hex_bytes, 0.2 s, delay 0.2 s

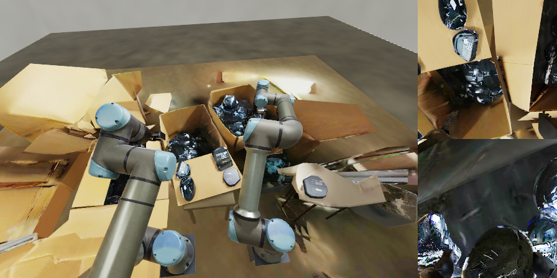R 335 869 962, 0 100 0, -100 0 1, 88. L -274 543 476, -4 87 48, -100 0 -8, 87. Camera 1306, -2 75 66, 100 3 0

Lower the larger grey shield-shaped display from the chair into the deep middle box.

7F78098097FE8037F0007800800800800800800000
